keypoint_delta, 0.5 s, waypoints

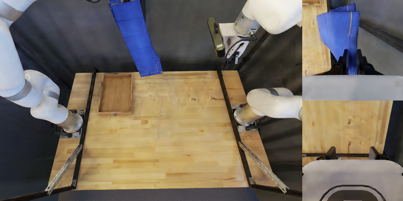R 328 523 454, 0 100 0, -4 0 100, 65. L -102 328 605, 13 89 43, -10 -42 90, 12. Camera 890, -1 90 43, 100 1 0

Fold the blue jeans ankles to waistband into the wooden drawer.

R500500500500500495500500504 L362489496466520461462506480
